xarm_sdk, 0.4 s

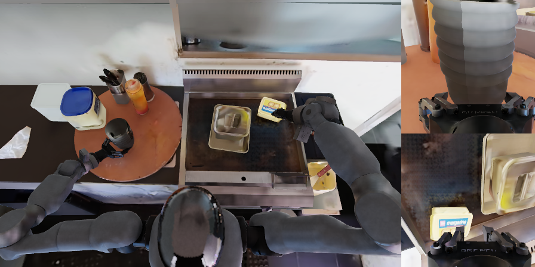R 481 -328 300, 50 19 -85, 16 94 31, 31. L 452 399 60, 69 -61 -39, -66 -75 2, 93. Camera -24 -28 1182, 43 3 -90, 2 -100 -2
right.set_servo_cartesian([481.0, -328.3, 300.3, 160.1, 25.7, 161.5])
right.set_gripper_position(258)
left.set_servo_cartesian([451.8, 398.7, 59.9, 177.3, -66.8, -38.8])
left.set_gripper_position(779)

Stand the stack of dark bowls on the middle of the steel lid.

right.set_servo_cartesian([481.1, -328.5, 300.4, 160.0, 25.7, 161.4])
right.set_gripper_position(261)
left.set_servo_cartesian([496.1, 268.6, 174.4, 176.3, -68.6, -54.5])
left.set_gripper_position(430)
